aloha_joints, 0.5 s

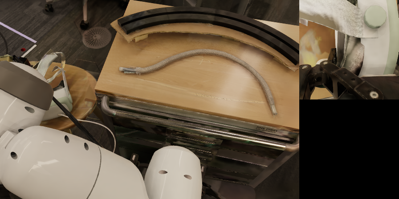R joints 91 48 -28 -90 -3 111 -46, 299 516 -61, 22 -49 -84, -91 -41 -1, 87. Camera -102 14 794, 51 11 -85, 21 -98 0
[1.593, 0.845, -0.494, -1.575, -0.045, 1.936, -0.795, 1.00]

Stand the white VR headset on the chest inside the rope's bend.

[1.593, 0.845, -0.492, -1.577, -0.048, 1.937, -0.792, 0.54]
